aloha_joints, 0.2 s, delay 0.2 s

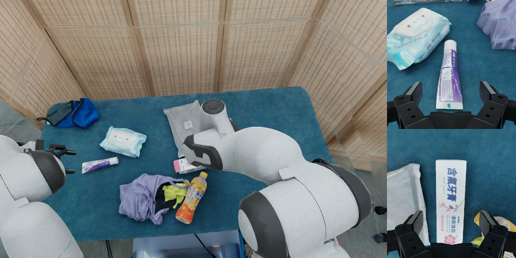R joints 8 10 7 -136 -2 146 51, 490 -119 123, 0 0 -100, -98 -18 0, 73. L joints 16 38 27 -106 -56 96 108, 493 462 94, 13 -75 -64, -99 -16 0, 75. Camera 50 -39 1086, 50 -2 -87, -6 -100 -2
[0.283, 0.663, 0.469, -1.857, -0.978, 1.676, 1.892, 0.88, 0.145, 0.168, 0.115, -2.375, -0.040, 2.541, 0.890, 0.86]

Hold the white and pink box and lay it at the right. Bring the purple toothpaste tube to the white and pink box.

[0.282, 0.742, 0.425, -1.841, -1.016, 1.729, 1.930, 0.88, 0.151, 0.300, 0.103, -2.372, -0.076, 2.670, 0.915, 0.86]
